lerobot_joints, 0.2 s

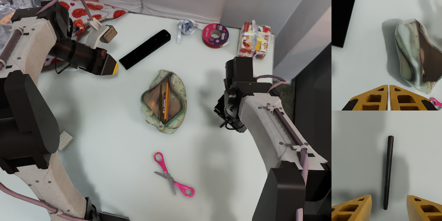R joints 10 104 68 -43 10 41, 361 -148 49, 21 -14 -97, -54 -84 1, 36. L joints 20 120 98 -69 42 39, 413 208 118, 21 -63 -75, -39 -75 53, 0. Camera 97 -1 701, 35 7 -93, 19 -98 0
{"right_j1.pos": 9.9, "right_j2.pos": 103.7, "right_j3.pos": 67.6, "right_j4.pos": -43.1, "right_j5.pos": 10.5, "right_j6.pos": 41.1, "right_grip.pos": 38, "left_j1.pos": 19.5, "left_j2.pos": 120.2, "left_j3.pos": 98.3, "left_j4.pos": -69.4, "left_j5.pos": 41.9, "left_j6.pos": 38.9, "left_grip.pos": 0}

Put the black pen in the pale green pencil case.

{"right_j1.pos": 9.5, "right_j2.pos": 103.6, "right_j3.pos": 67.7, "right_j4.pos": -43.1, "right_j5.pos": 11.0, "right_j6.pos": 41.3, "right_grip.pos": 38, "left_j1.pos": 19.5, "left_j2.pos": 120.2, "left_j3.pos": 98.3, "left_j4.pos": -69.4, "left_j5.pos": 41.9, "left_j6.pos": 38.8, "left_grip.pos": 0}
